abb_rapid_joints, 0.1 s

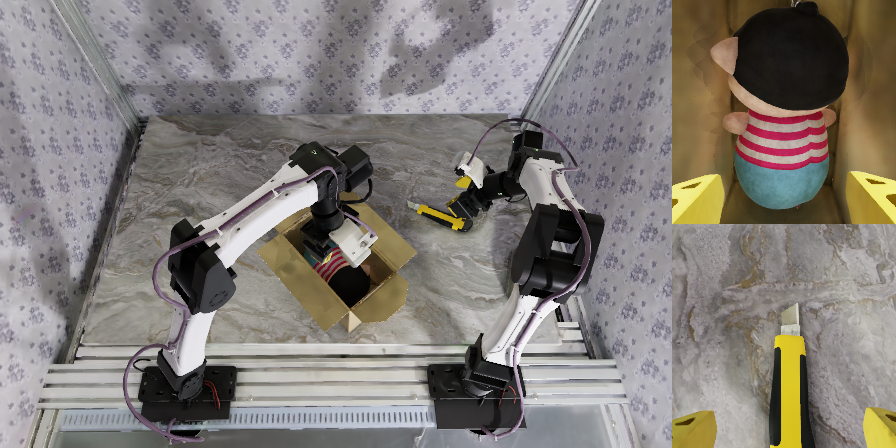R joints -15 108 83 -53 -41 -72, 404 -297 122, 31 59 -75, 88 -48 -1, 65. L joints -50 118 119 -90 11 87, 238 -8 178, -13 -14 -98, -71 71 -1, 51. Camera -160 -5 957, 50 0 -86, -1 -100 0
T_ROB_R: MoveAbsJ [-14.6,107.8,82.5,-53.2,-40.8,-72.0], vmax, fine, tool0;
T_ROB_R: g_MoveTo 64.5;
T_ROB_L: MoveAbsJ [-49.9,117.9,118.5,-89.5,11.0,87.5], vmax, fine, tool0;
T_ROB_L: g_MoveTo 51.2;

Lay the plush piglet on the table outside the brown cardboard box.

T_ROB_R: g_MoveTo 64.7;
T_ROB_L: MoveAbsJ [-48.6,116.0,115.3,-88.0,8.1,90.7], vmax, fine, tool0;
T_ROB_L: g_MoveTo 51.0;
